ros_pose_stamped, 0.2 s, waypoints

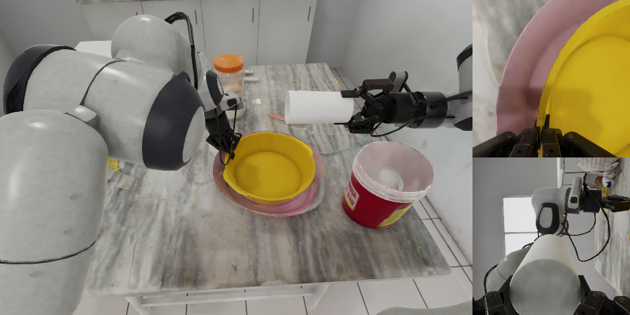R 539 -233 332, 0 100 0, 0 0 -100, 73. L 650 38 59, -12 -31 -94, -32 -89 33, 4. Camera -4 0 717, 70 2 -72, 2 -100 -1
right_pose: {position: {x: 0.5392, y: -0.2330, z: 0.3317}, orientation: {x: -0.708, y: 0.002, z: 0.001, w: 0.706}}
right_gripper: {position: 0.0732}
left_pose: {position: {x: 0.6495, y: 0.0381, z: 0.0586}, orientation: {x: 0.971, y: -0.172, z: -0.032, w: 0.165}}
left_gripper: {position: 0.0041}

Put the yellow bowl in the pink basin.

right_pose: {position: {x: 0.5393, y: -0.2331, z: 0.3317}, orientation: {x: -0.708, y: 0.001, z: 0.001, w: 0.707}}
right_gripper: {position: 0.0332}
left_pose: {position: {x: 0.6496, y: 0.0380, z: 0.0586}, orientation: {x: 0.971, y: -0.171, z: -0.032, w: 0.165}}
left_gripper: {position: 0.0000}
